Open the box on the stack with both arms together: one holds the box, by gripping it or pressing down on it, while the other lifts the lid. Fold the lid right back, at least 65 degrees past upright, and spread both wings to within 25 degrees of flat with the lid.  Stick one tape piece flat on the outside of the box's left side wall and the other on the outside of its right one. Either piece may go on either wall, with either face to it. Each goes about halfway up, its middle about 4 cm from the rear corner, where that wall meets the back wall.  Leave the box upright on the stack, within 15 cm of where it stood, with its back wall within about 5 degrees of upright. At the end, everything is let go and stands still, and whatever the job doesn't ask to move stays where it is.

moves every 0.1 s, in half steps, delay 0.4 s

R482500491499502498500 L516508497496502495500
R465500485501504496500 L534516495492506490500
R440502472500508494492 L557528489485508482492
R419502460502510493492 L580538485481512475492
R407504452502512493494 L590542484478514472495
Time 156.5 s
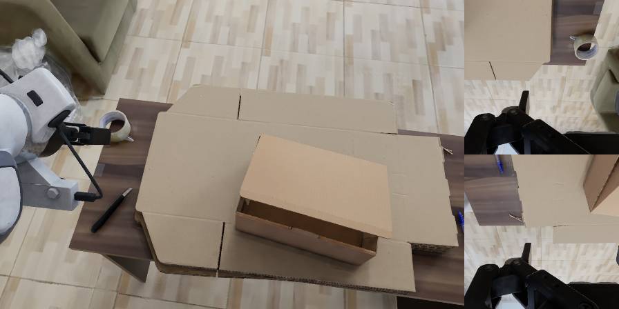C563 R613645304506588547401499515087e574603158 L434643333509587549401503513088e424601182

R402506449504512494490 L591546481475514471490
R400510448504512494489 L591546481475514471490
R400512450504512494491 L590546480475514471490
R428510461505510496500 L569532485480512477500
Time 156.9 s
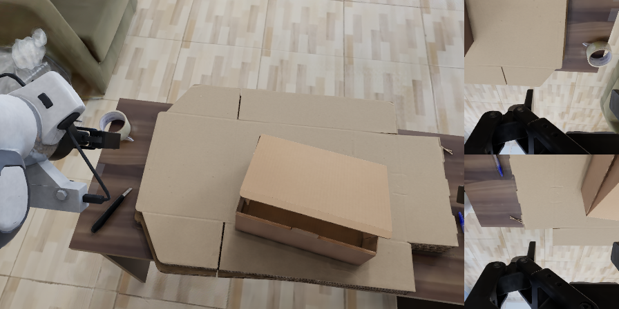C563 R604646301512588546402504518079e571608155 L442648331518588543402511517079e421600184

R431514465505510496489 L566534484480512477489
R426520464503510497489 L570536482479512476489
R413526462502510495491 L580542479478514472492
R430520469501508496500 L564534484482512479500
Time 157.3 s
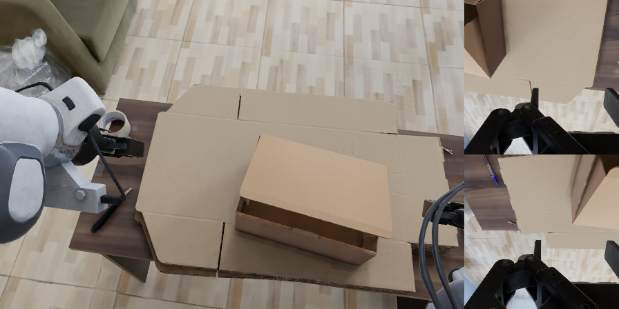C563 R590647295518586547403508522068e570618148 L454655328531589532406525522069e415597189

R431524471502510495489 L565536486483512476489
R428530474502512495489 L568538487483512474489
R417536474501512496491e528512490 L578544486482514472492
R435530478501510496500e530506494 L561536492487510479500
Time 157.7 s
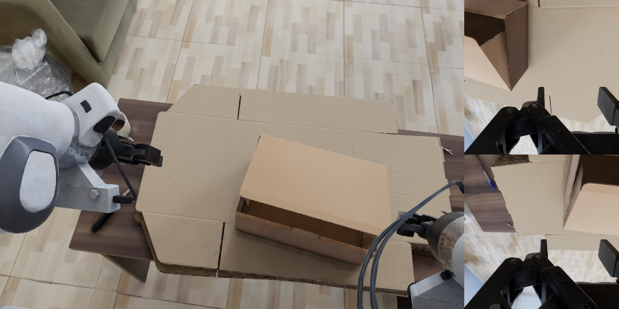C563 R580649292523585547404512526057e571625145 L463661325542588522410537523058e411594194

R433534478501510496490 L563538493487510479489
R426542483499510498490 L567540492483510476489
R416552484499512496492 L576548489482512472492
R435542489497510497500 L559538493487510479500
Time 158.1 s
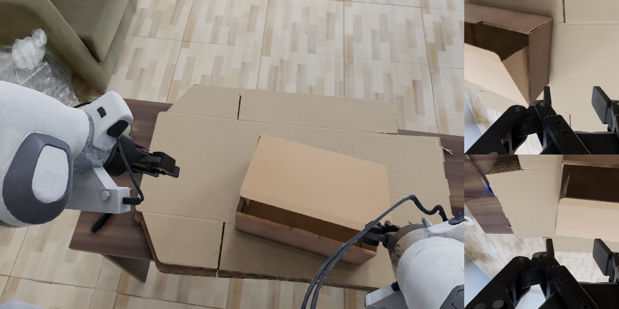C563 R570653289529583547406515530046e573628143 L472667322553584511416549524047e407591201

R433546496496510495489 L559542493485510480490e498466581
R427552504497510497489 L563544493484510478490e506464591
R416564508496512495491 L571550491483512474493
R433550508497508497500 L554540498487508481500
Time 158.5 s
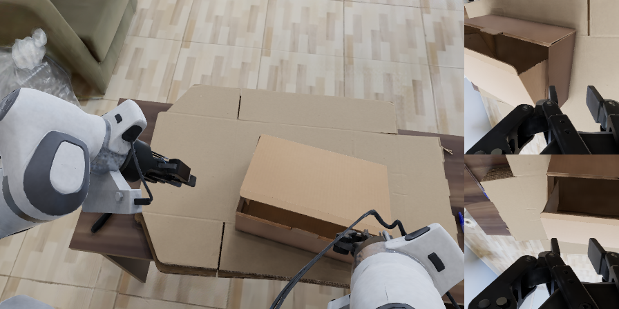C563 R561659287533581548408517535036e574628143 L481673320562578501424560524036e404587210

R443556519497510497489 L556546498485508482489
R453558529497510499489 L557542499485508482489
R457564534497512497491 L559540499485510480492
R460560533497512497500 L554538503488510483500
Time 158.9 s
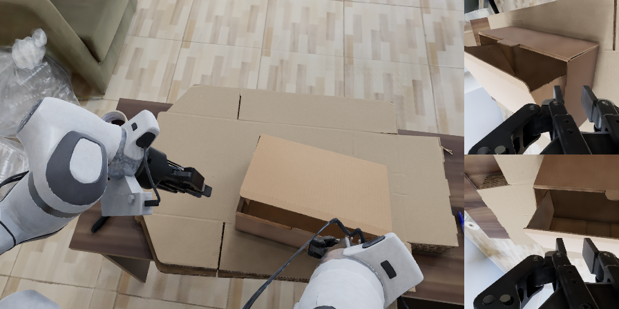C563 R553667287539580547410521538025e572625145 L490679316570571491432570522026e403583221

R468542524496508499500 L537526509492506488500
R474534522496508501486 L533520510492506490486
R477530520497506503486 L530512509492506490486
R481530519497506503488 L529510505492506490489
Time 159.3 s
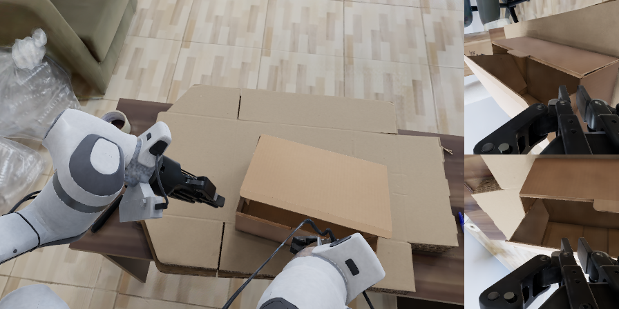C563 R549674291543578546412524542013e566620148 L497686313576562483440578519015e405580233

R483530518497506503500 L527508505492506490500
R485526518499506503500 L527508505495506491500
R485524518 L525506506495504491500
R484524516 L525506504495504491500
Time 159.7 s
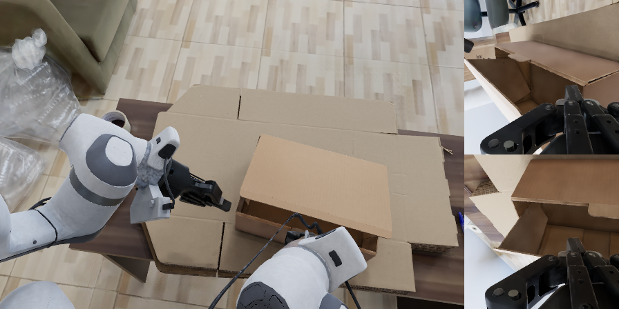C563 R548678293545577544414526543000e560617152 L500690313578559479444581518000e409578241

R484520514 L521502506495504491500e542492530
R485516512499504503500e470494519 L519502506496504493500e540492524
R486514509e472496516 L516500509498504494500
R486512509 L513498508
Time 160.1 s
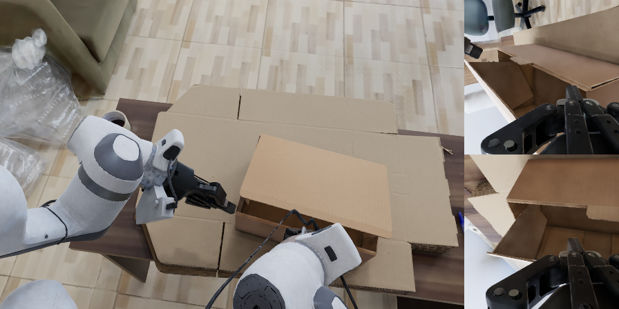C563 R548681295546577544414526544000e558615154 L503692312579556477446583517000e413577245

R486508507 L513496508
R486506507 L513492506
R485504505 L513492506
R485504505 L513492506
